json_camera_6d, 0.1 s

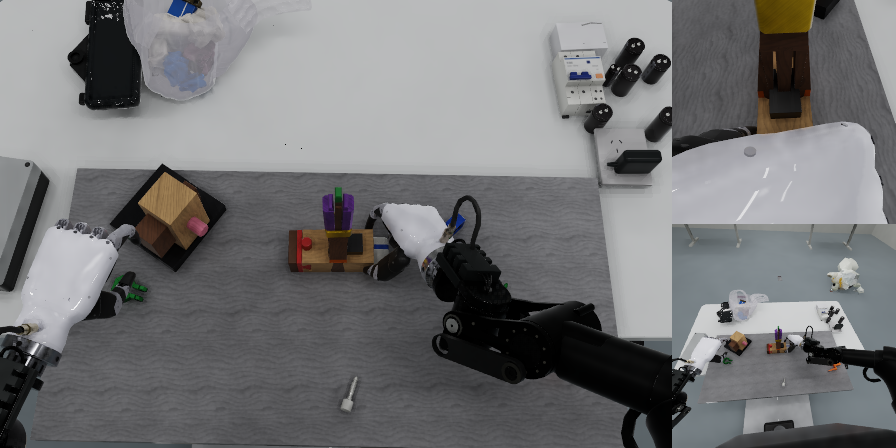R 46 37 969, -76 22 61, 3 -93 36, 49, tips -57 106 187, -62 177 204, -63 120 151, -83 124 141, -103 129 132. L -244 43 820, 50 -8 86, 20 -96 -21, 34, tips 36 111 188, 38 181 198, 43 127 147, 64 131 139, 85 135 132. Camera 977, 0 -36 -93
{"right": {"position": [0.046, 0.037, 0.969], "rotation": [-0.649, -0.290, -0.703, 0.026, -0.933, 0.360], "gripper": 0.049, "thumb": [-0.057, 0.106, 0.187], "index": [-0.062, 0.177, 0.204], "middle": [-0.063, 0.120, 0.151], "ring": [-0.083, 0.124, 0.141], "little": [-0.103, 0.129, 0.132]}, "left": {"position": [-0.244, 0.043, 0.820], "rotation": [-0.841, -0.272, 0.468, 0.196, -0.959, -0.206], "gripper": 0.034, "thumb": [0.036, 0.111, 0.188], "index": [0.038, 0.181, 0.198], "middle": [0.043, 0.127, 0.147], "ring": [0.064, 0.131, 0.139], "little": [0.085, 0.135, 0.132]}}

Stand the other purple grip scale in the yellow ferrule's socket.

{"right": {"position": [0.046, 0.037, 0.970], "rotation": [-0.649, -0.295, -0.701, 0.035, -0.932, 0.361], "gripper": 0.064, "thumb": [-0.057, 0.104, 0.188], "index": [-0.061, 0.180, 0.203], "middle": [-0.063, 0.120, 0.151], "ring": [-0.083, 0.124, 0.141], "little": [-0.103, 0.129, 0.132]}, "left": {"position": [-0.244, 0.043, 0.820], "rotation": [-0.841, -0.272, 0.468, 0.196, -0.959, -0.206], "gripper": 0.038, "thumb": [0.036, 0.111, 0.188], "index": [0.038, 0.180, 0.198], "middle": [0.043, 0.127, 0.147], "ring": [0.064, 0.131, 0.139], "little": [0.085, 0.135, 0.132]}}
